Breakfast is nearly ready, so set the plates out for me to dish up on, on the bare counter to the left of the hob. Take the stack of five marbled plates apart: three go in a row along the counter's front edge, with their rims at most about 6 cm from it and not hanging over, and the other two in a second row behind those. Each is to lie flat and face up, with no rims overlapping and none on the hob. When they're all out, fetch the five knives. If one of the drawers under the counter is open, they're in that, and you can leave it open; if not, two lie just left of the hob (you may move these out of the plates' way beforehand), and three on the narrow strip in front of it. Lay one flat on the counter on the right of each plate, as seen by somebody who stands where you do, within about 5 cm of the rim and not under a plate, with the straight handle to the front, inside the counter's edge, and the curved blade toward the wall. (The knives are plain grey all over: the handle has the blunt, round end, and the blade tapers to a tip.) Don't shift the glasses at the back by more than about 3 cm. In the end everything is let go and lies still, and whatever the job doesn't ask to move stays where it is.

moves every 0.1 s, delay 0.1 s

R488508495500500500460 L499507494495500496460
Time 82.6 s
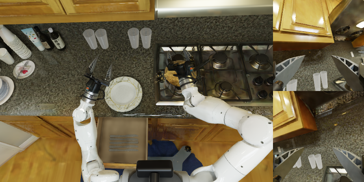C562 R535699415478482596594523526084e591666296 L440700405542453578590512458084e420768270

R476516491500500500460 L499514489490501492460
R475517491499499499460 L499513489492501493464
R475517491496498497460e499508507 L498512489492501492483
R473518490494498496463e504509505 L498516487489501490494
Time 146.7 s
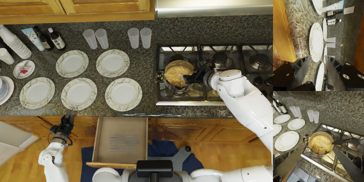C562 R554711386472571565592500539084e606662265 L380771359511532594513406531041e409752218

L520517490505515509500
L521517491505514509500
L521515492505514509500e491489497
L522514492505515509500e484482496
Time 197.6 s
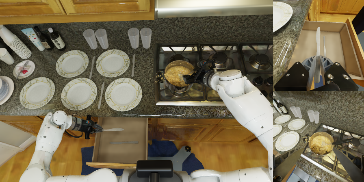C562 R553711386472571565592500540077e601656263 L422791335562579503505500400011e380707257

R482521488498490499471 L479474522501498500490
R487516491498493500490 L486482516
R484517489499492500500 L487485514501493500490
R479522486499488499500 L485484514500488500490
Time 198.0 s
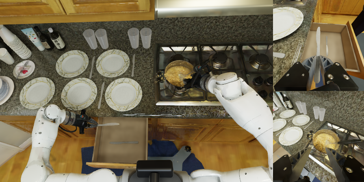C562 R547717382465572560586498552041e602657264 L415783341561579506510499401011e380708260

R475528483498486499500e499501506 L481481516501487500490
R476527484498487499500e498499508 L481481515501487500490
R478529483497487498500 L481482515501486500490
R477528483497487498500 L481482515501487500490
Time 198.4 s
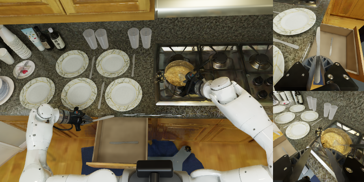C562 R537728376456574551574497567041e603659267 L407776347559579518530500404011e380707258

R476527483498487498500 L481483514501487500490
R476527483498486498500 L480483514501487500490
R476527482497486498500 L479483513501487499490
R477527482497487498500 L479483514501487499490
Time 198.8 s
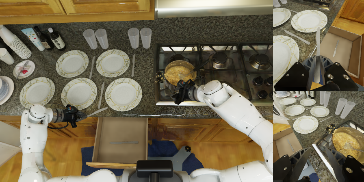C562 R528738370450576541560496580041e602659272 L399769353555578529547500412011e380706255

R476527482498487498500 L478484513501487500490
R476528482498487498500 L479484513501487500490
R485519487498491499500 L486490508501492500490
R485518487498492499500 L487492508501492501490
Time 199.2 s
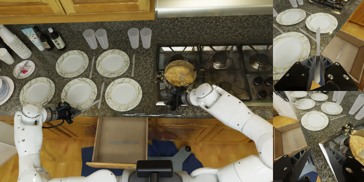C562 R520747364446578531546497589041e599660279 L392763357550578538561500420011e380705254

R480522485498490499500 L483491510500489500490
R476528481497487498500 L480489512501488500490
R484521486498491498500 L485492509501492500490
R484520487498492499500 L486493508500492500490
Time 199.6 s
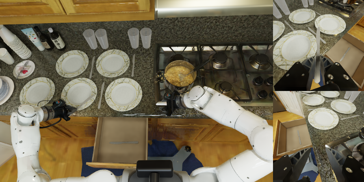C562 R513754359444580523535497594041e596660284 L386761361544578545571500429011e380705253

R480523484499489499500 L483494511500489500490
R478528481498488498500 L480493513501488500490
R484520486498491498500 L486495508501492500490
R484520486498491498500 L484497510501492500490
